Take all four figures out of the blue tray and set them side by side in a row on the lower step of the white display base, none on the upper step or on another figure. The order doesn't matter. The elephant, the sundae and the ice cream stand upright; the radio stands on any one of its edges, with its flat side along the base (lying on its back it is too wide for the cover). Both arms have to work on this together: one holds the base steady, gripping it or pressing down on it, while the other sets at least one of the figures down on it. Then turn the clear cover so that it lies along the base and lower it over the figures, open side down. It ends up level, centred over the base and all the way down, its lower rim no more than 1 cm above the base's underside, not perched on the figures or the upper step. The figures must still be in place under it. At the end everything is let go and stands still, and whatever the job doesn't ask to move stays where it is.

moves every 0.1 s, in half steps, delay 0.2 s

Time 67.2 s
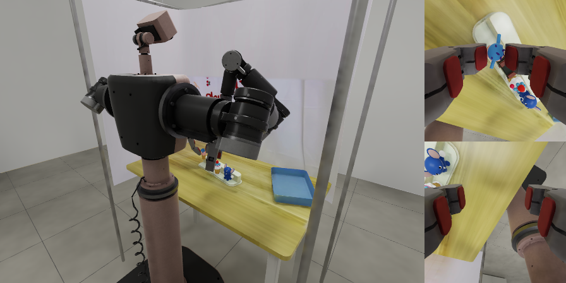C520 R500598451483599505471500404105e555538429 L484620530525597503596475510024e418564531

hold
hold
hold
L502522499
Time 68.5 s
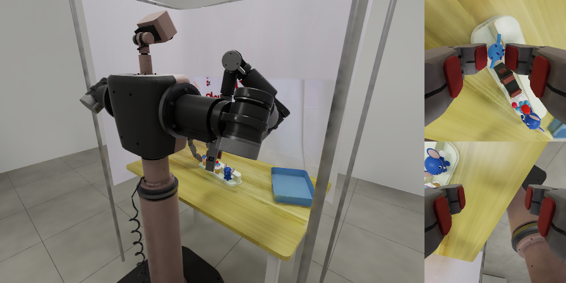C520 R500598451483599505471500404105e555538429 L485631531525597503596474512024e414570530

L500500500500502500535
L500498500500502500535
L500500500500500500512
hold
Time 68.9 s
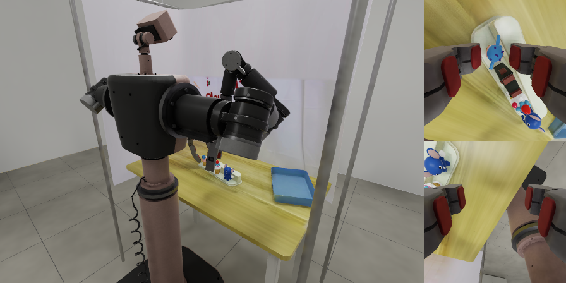C520 R500598451483599505471500404105e555538429 L485631531525597503596474511059e414570530

hold
Re493508504
R496490493498498501500e489500506 L494478499
R491480486496496501500 L490456500
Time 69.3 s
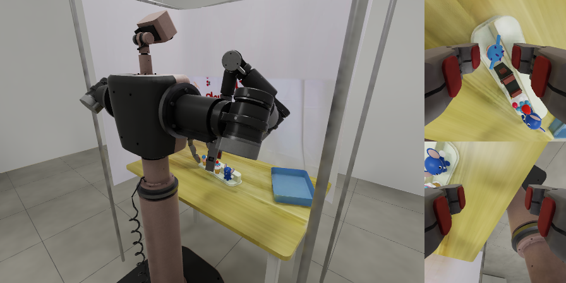C520 R501598451484599505471500404105e554538429 L485631531525597503596474511059e414569531

R496486493 L493444501
R499496498 L492442499
R502500499 L493450498
R503500500 L496458498
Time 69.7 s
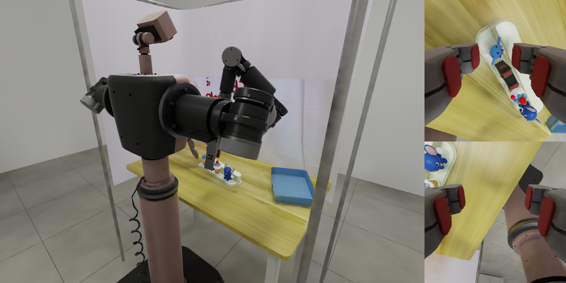C520 R499596449483598503473498404105e553537430 L482621531525597503596475511058e417566531

L497476500
L500492500e495498509
Le494502508
hold
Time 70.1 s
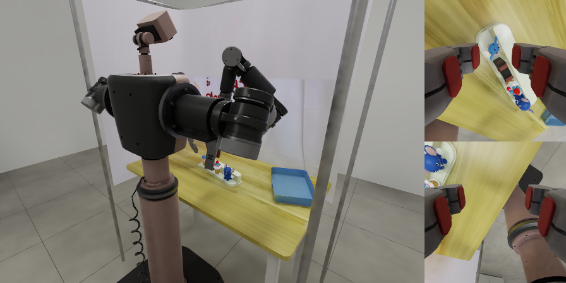C520 R499596449483599503473498404105e553537430 L482616530525597503596475511057e419562531

hold
hold
L500500503502502499500e496504501
L499498508503506497500e497504503
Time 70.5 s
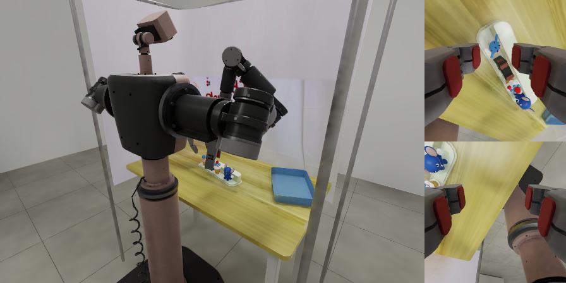C520 R499596449483599503473498404105e553537430 L482616530525597503596475511058e418562532

L497496515507510499500e497500503
L496492527510514500500e500498503
L495488535513518500500e498496504
L492484540516520500500e498496504
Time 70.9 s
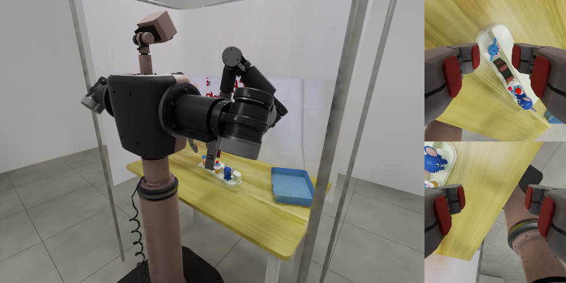C520 R499596449483599503473498404105e553537430 L481615534526596506596474502058e418562532

L490480545518524500500e499496506
L488480549520526502500e498494507
L486478553521528503500e498494507
L483476555522530505500e498494507
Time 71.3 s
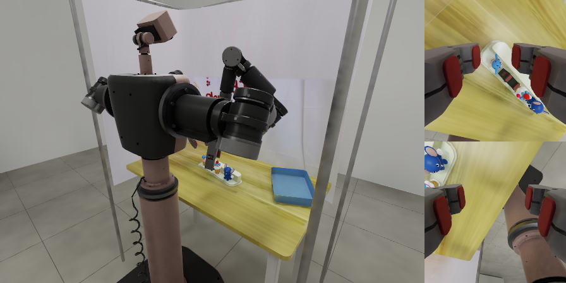C520 R499596449483599503473498404105e553537430 L479611543527595513595476482057e418561533

L482474557522530505500e496494508
L479472556524530507500e496494508
L476472556522530508500e498494507
L475472554522530508500e496494508
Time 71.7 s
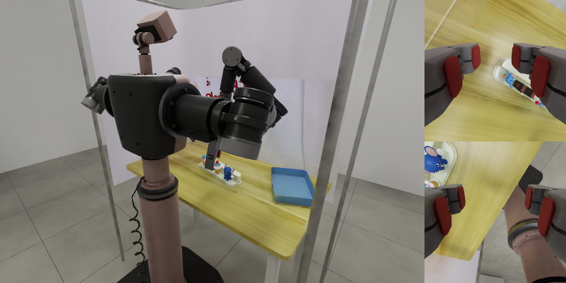C520 R499596449483599503473498404105e553537430 L475606555527593523589485456058e417560535

L472470551522530511500e496494508
L473472549520528512500e498492507
L473472546520526512500e498494507
L472474541519524510500e498496507
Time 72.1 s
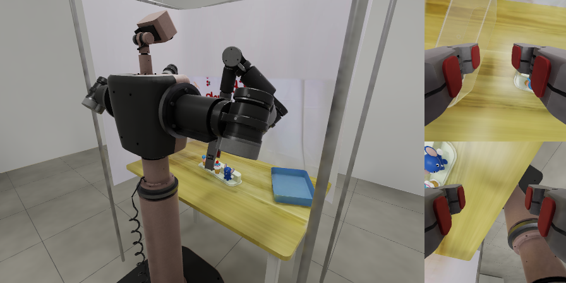C520 R499596449483599503473498404105e553537430 L469600566526591532577501436057e417558536

L472476536516522510500e497496505
L474480532515522511500e497494505
L477482529513518510500e497494505
L481484524510514510500e498494504
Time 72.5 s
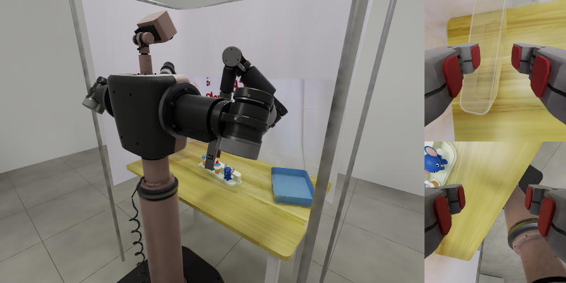C520 R499596449483599503473498404105e553537430 L463595574524589539563516424057e416557538

L483486517509512508500e500494503
L487490513507508505500e500498503
L494494508503504503500e498498501
L497498503e500498500
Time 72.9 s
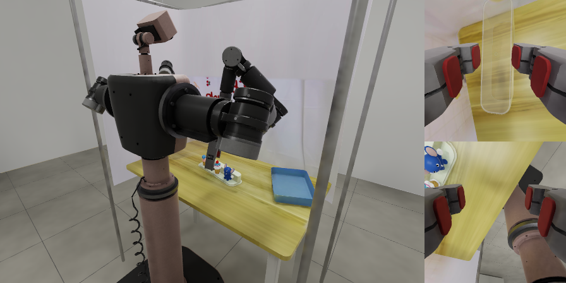C520 R499596449483599503473498404105e553537430 L460592578523587543555524420058e416556538

hold
hold
hold
hold
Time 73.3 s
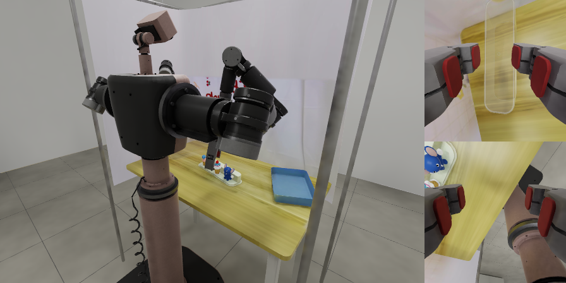C520 R499596449483599503473498404105e553537430 L459591579522588543555525420058e415557538

L501522502500502500540
L500546500500500500540
L497560500500500500523
L497562500500500500509
L497552500
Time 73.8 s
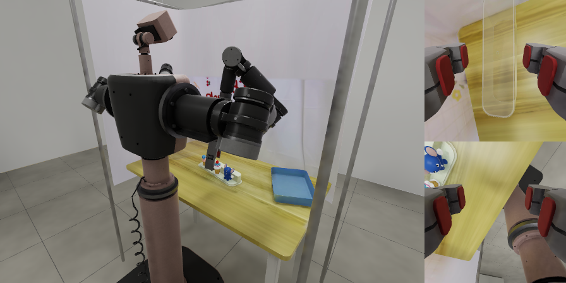C520 R499596449483599503473498404105e553537430 L460599579523587543555525420102e413562538

L499544498
L500524500
L497506500
hold
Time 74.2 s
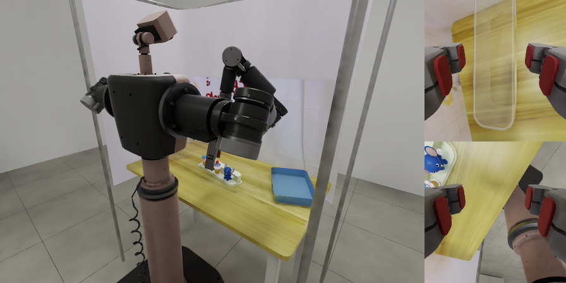C520 R499596449483599503473498404105e553537430 L459608579522588543555525420105e409569537

hold
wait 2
L506520513
L512542527
L507550528
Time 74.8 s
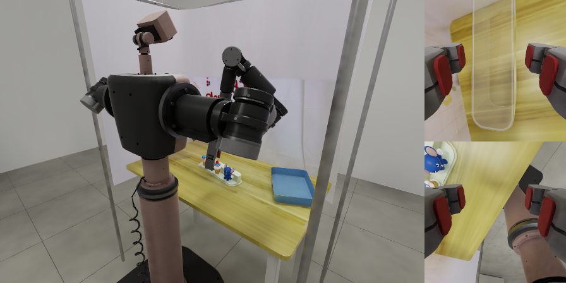C520 R499596449483599503473498404105e553537430 L461609580524587543555525420105e407570537

L508548525
L503526513501500502467
L497506503501500502467
L499502498
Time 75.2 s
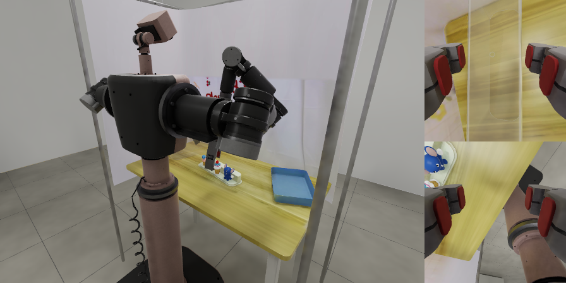C520 R499596449483599503473498404105e553537430 L462617585523587543555525420082e403573538

L500502500500500500506
hold
hold
hold
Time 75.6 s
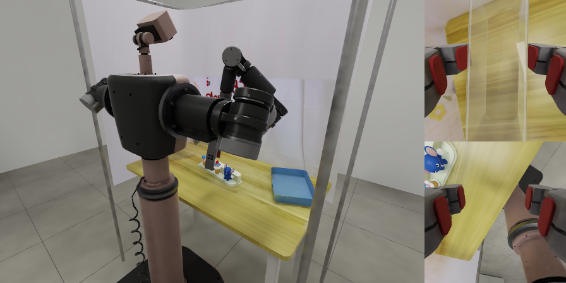C520 R499596449483599503473498404105e553537430 L462617585523587543555526420075e403573538

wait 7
L500476500
L500454500
L504450502
L503456500
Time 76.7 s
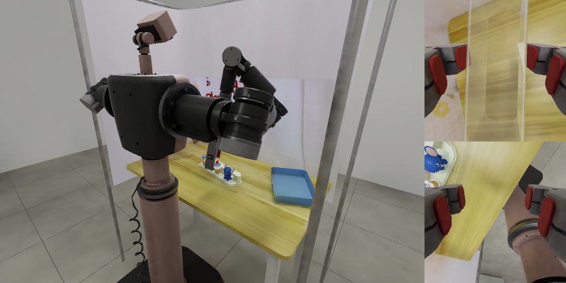C520 R499596449483599503473498404106e553537430 L461613585522587544555526420075e404571539

L503476500
L503492500
hold
hold
